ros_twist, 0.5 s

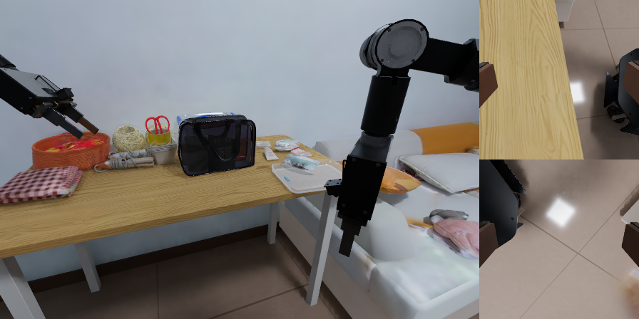R 436 -188 118, 0 0 -100, 83 -56 0, 74. L 638 375 238, 4 -71 -70, -96 -21 16, 74. Base. Camera 119 1 389, 92 1 -39, 2 -100 1

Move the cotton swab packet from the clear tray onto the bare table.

right_twist: {linear: {x: 0.000, y: 0.000, z: 0.000}, angular: {x: 0.00, y: 0.00, z: 0.00}}
right_gripper: {position: 0.074}
left_twist: {linear: {x: 0.000, y: 0.000, z: 0.000}, angular: {x: 0.00, y: 0.00, z: 0.00}}
left_gripper: {position: 0.074}
cmd_vel: {linear: {x: 0.049, y: -0.013}, angular: {z: 0.021}}
